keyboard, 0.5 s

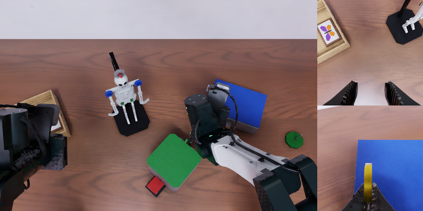R 168 708 366, 34 49 80, 92 -2 -39, 4. L -241 550 183, 3 82 57, 100 0 -6, 23. Camera 803, -1 90 44, 100 1 0

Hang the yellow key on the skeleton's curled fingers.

R> r1 s1 k1 x4 L> x1
